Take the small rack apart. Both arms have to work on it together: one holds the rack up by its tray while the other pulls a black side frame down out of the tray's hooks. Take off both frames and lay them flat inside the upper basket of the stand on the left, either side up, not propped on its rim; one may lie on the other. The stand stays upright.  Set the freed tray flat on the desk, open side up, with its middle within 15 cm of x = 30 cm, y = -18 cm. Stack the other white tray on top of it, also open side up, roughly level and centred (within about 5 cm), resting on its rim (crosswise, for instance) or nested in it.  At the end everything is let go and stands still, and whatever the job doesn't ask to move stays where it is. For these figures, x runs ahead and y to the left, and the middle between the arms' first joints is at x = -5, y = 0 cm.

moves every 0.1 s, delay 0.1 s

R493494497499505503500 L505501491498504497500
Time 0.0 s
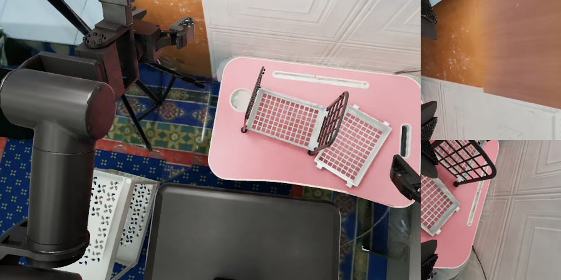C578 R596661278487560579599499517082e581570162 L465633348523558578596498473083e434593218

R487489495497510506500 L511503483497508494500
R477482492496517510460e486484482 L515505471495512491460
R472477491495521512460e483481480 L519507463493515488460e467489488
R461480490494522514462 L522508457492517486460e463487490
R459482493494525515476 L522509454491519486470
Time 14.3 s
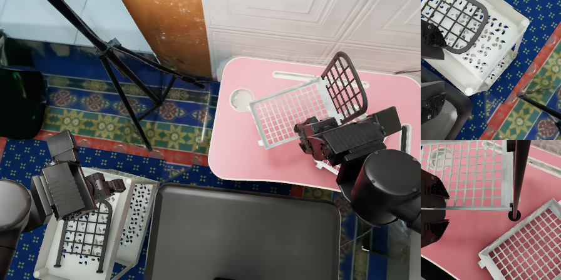C578 R543685289489597522536525410002e602582224 L418682252490600498591509540033e411574189

R515497508501468500498e521480516 L532475522509517484500
R516498509500469500498 L534476522509517484500
R516497514500469499498 L533478522509518485500
R514497514500469499498 L533478522509518485500
R511498515500469499498 L534479521509517485500
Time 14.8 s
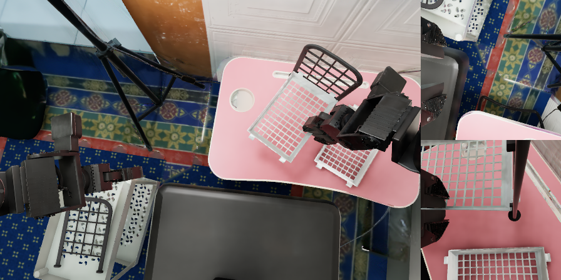C578 R549684292478597512579525445002e611572235 L436669264522597513597476510035e400567193

R511498516500469499498 L535479522509517485500
R506497517499468500498 L536479523509517485500
R506497518499469499498 L536479524510518484500
R503497519500469499498e474495539 L536479524510518484500
R501497517500469499498e470494538 L534480523509517485500
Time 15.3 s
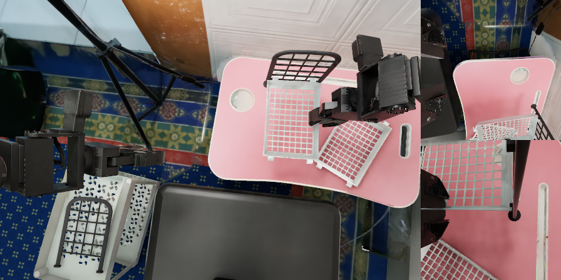C578 R552684298476597498597524498002e605567254 L455658276554582517583450476035e391564204

R496496516499470500498 L535480523509517485500
R495496517500469499498 L535480524510517485500
R493496515500469498498 L535480524510517484500
R492497513499469498498 L535480524510517484500
R490497512499468499498 L535480524509517485500
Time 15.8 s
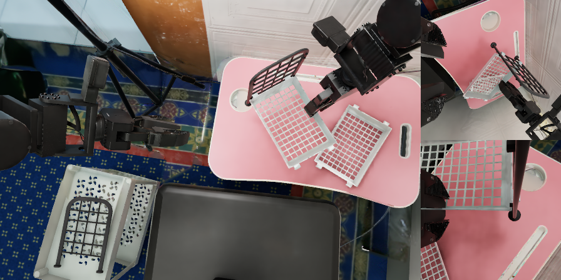C578 R549682305481597485583524550002e589562271 L474647287580560508554436445035e390567219

R490498511500468498498 L537479525509517484500
R490498508501473498498 L533482523509514486500
R490498505500477499498 L527486519508511489500
R493499503500484500498 L519490512505508492500
R493499502500490500498e493503500 L513493509503505495500
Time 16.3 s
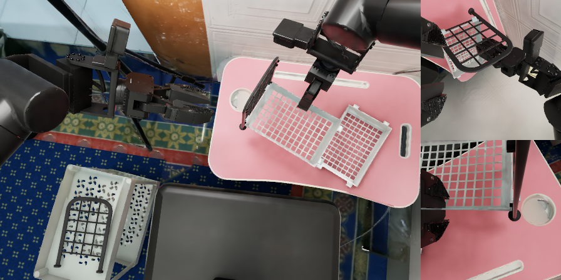C578 R544682310492597478551523583002e576558279 L489638296592539493522436426036e396574233

R498500501500495499498e498504498 L506497505501503498500
R493500497 L503499502
R496500498
R498500499
R498500499
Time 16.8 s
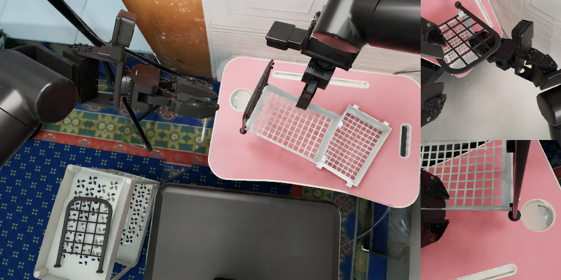C578 R543682310495597478545522586002e574559279 L491637298593536491517437424036e399576237

R498500499
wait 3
L511504497501499499500
L521509495
L532513491
L535514493500500499500
L529509496
L520506498
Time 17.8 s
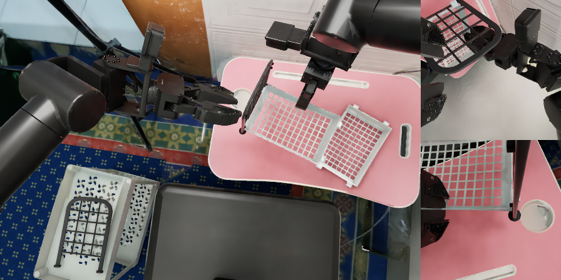C578 R543682310495597478545522586002e574559279 L504642295593535492517437424036e405581236

L510504500
L507503500
L503502501500499500465
L501500501500499500465
L500500500500500500473
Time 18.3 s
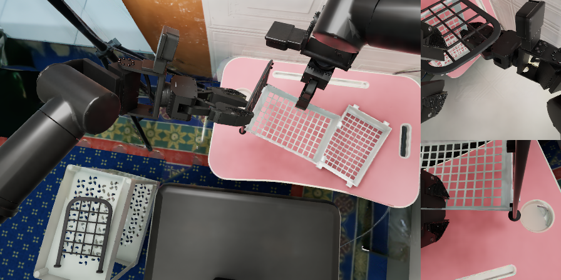C578 R543682310495597478545522586002e574559279 L508644295593535492517437424021e408583237

L500499500500500500488
L500499501500500500488
L500499501501500500488
L500502501
L500504500
L500508500
L500511500
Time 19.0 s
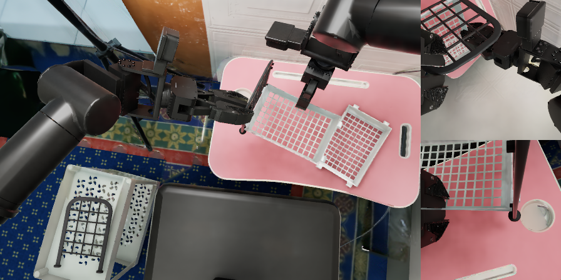C578 R543682310495597478545522586002e574559279 L508644295593535492516438424013e409583237

L500512500
L499512500
L499508500
hold
hold
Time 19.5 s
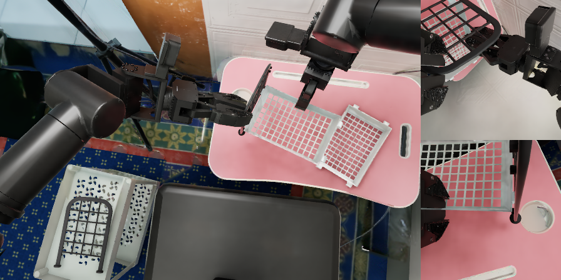C578 R543681310494597477545523586002e574559279 L508648295593535492517438424013e410584237

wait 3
L494501503
L489503506
L480504506499496504490
L474504504498491508490
L471505497497486512490
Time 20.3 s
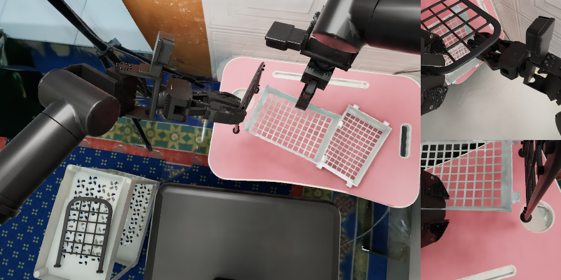C578 R543682310494597477545523586002e574559279 L503650297592538495522438425013e408583235

L471507490496483515490
R502501500500504500498 L470507485495480518490
R504502500500507501498 L470507483494478520490
R509505498500512500498 L470506481494478520490
R512507498500516500498 L471505482495478519490
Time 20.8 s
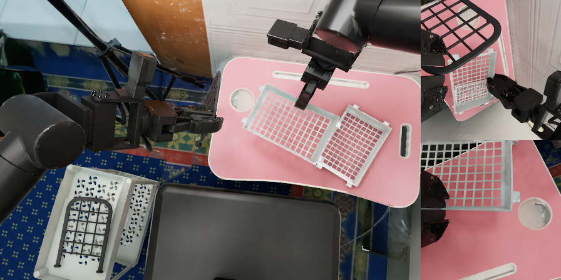C578 R543682310492597479550522583002e575560278 L488654293572566521564447444013e401578218

R511509496500522500498 L472505482495478519490
R514510496501526500498e516517483 L473506482495478519490e532509456
R514512494501529500498e519519479 L472507481494478518490e540510458
R510513491500531502498 L470508480493478518490
R507513490500531502498 L465511479492478518490
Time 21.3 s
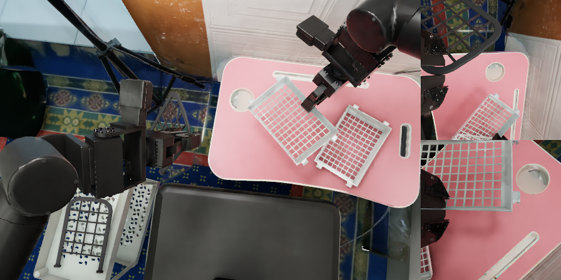C578 R549687309485598486580521556002e582566270 L472659285532588535594474481013e413580198

R510513490500532501498 L464512478492477517490
R507514489501532501498 L460514475491478516490
R504514489501531502498 L458516473490479516490e522501488
R501515488501531502498 L454519473489480514490e511500495
R500516489501531501498 L454521472488481512490
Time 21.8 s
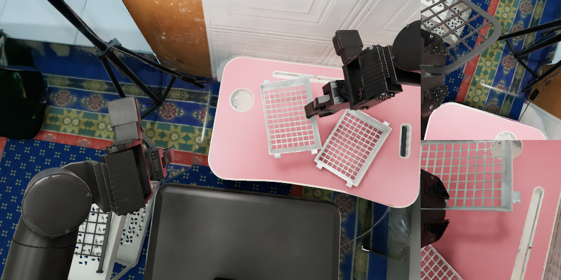C578 R553693305479598499598521505002e591575256 L451666273490596524598505521013e430582188

R497520488501531502498e499525456 L451522471487481511490
R496523487501531502498e492524457 L450522472487482509490e497503507
R494529489500522502498 L448523472487482509490e486502510
R495534493500512501498 L443524471487483509490
R498528498500505500498 L446528472487483508490
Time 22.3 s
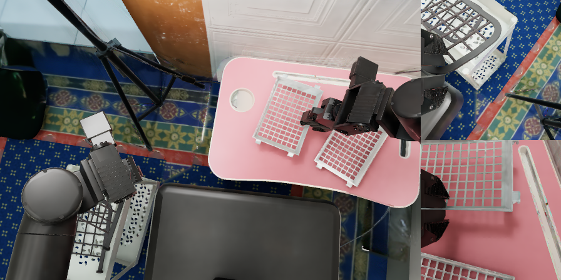C578 R551705301479597511589523461002e590585240 L427677258470595495584529546013e431584191

R502522497 L446530472488483509490
R503513500 L455538477489485507490e486508526
R501508499 L460544479490488506490e483508532
R501503499 L476543490495494504490
L492540498
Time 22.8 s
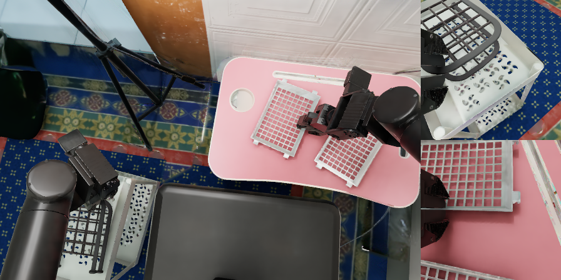C578 R552713301480597512588523458002e583586244 L405696245463588469566548558013e427588202

L500529501
L498519501
L497510501e491500511
L497506500e490499507
L497502500
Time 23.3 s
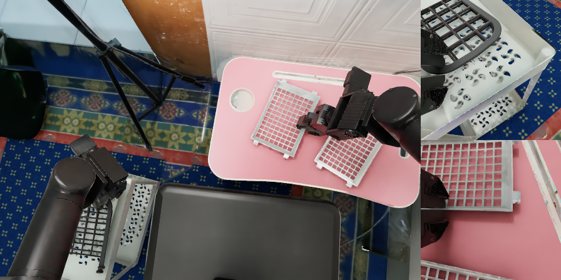C578 R552713301480597511588523458002e582586244 L404708245463587468565549559013e426590210

hold
hold
hold
R500500500500500500514 L499500500500500500514
R500500500500500500514 L499500500500500500510
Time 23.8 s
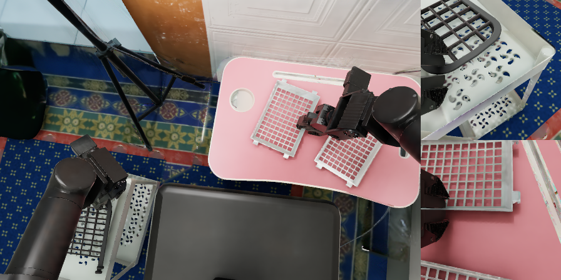C578 R551713301480597511588523458003e582586244 L404708245463587468565549558014e425590210

R500500500500500500512 L500500500500500500508
R500500500500500500506
hold
hold
hold
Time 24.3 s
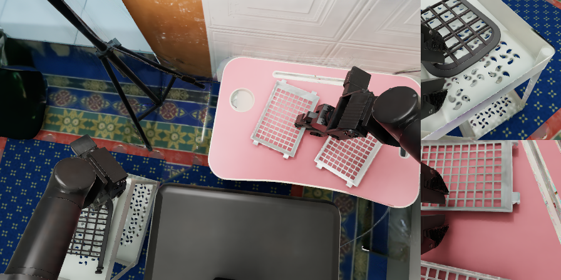C578 R551713301480597512588523458016e584586243 L404708245463587468565549558021e425590210

hold
R503490499 L500491500
R505479497 L500482500
R516470492500501500500 L498469500
R521465487 L497460499
R538475480500502501524 L497461499
R547487475500504502524 L498466498
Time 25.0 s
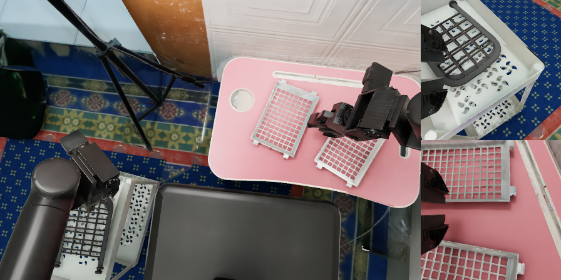C578 R559701297480597511587523457018e596583234 L404695246463587468565549558022e423587203

R555498470500505501519 L499476499e489491489
R555501471500505501507 L499484499e489493493
R555503471499505501500 L498492499
R557503471499505500500e516488482 L500497499
R550504473499504500500e512491485
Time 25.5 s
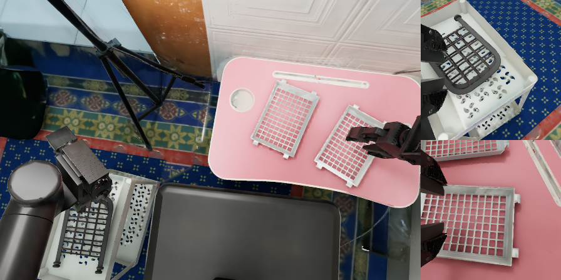C578 R585699284478597514583526451039e611576223 L404686245463587469565549558022e420584198

R542503477499504501500
R530502485499503500500
R522502489 Le492497501
R509502494 Le493497501
R505501496
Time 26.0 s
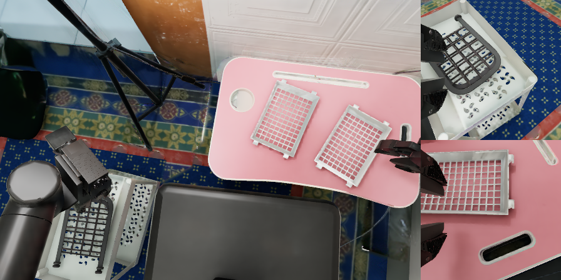C578 R601700277478596514581526447039e615572219 L403686245463587469565549558022e419584198

R502501497
R502501498
R501501498
R501501498
hold
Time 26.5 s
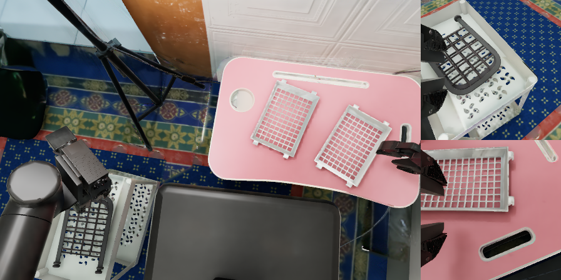C578 R601700276478597514581526447039e615572219 L403686245463587468565549558022e419584198

hold
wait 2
R498508501501501500500
R496517502
R492525503500501500487
R493527505500501500487
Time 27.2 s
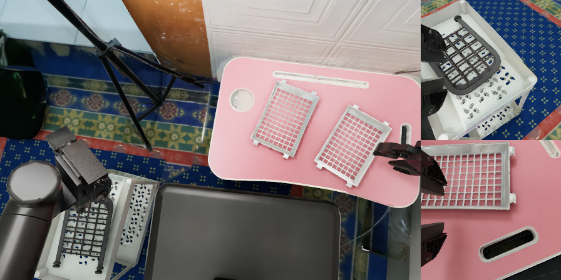C578 R600705276478597514580526446038e612575220 L403686245463587468565549558022e419583199

R495521505500501500489
R498515504500501500495
R500509503
R499505502
R500502502500500499474
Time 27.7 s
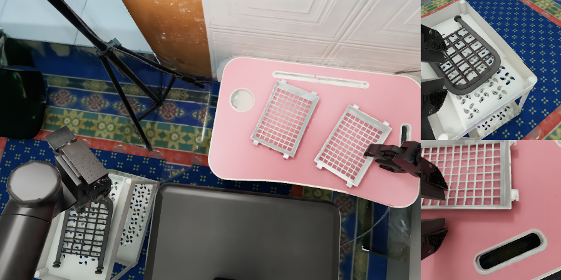C578 R599713277478597514580526445026e605580227 L403686245463587468565549558022e419583199

R499501502501499500474
R498500502501499500482
hold
hold
hold
